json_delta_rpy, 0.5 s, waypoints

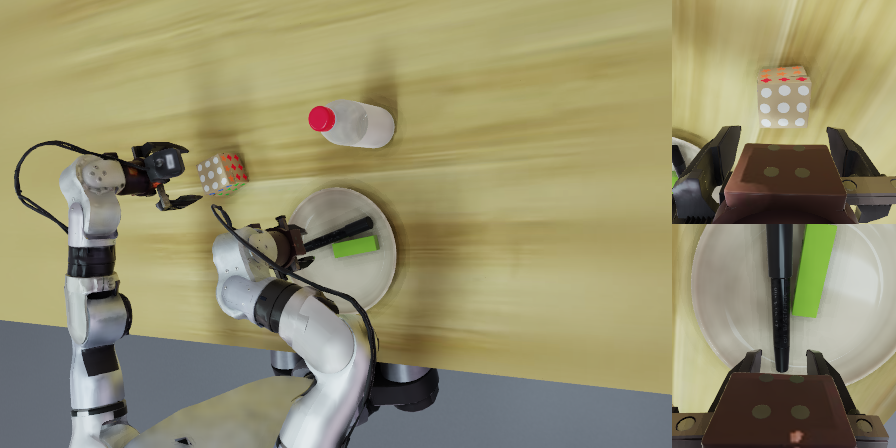R 269 -45 61, -4 8 -100, -95 -30 2, 34. L 386 135 105, 4 -13 -99, 95 31 -1, 74. Camera 345 -513 785, -5 50 -87, -6 -87 -49

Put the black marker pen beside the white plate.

{"right": {"position": {"x": 1.4, "y": -0.7, "z": -41.0}, "rotation": {"roll": 0.0, "pitch": -0.1, "yaw": 0.0}}, "left": {"position": {"x": -0.1, "y": 0.0, "z": -0.1}, "rotation": {"roll": -0.1, "pitch": 0.1, "yaw": 0.0}, "grip": 0.88}}
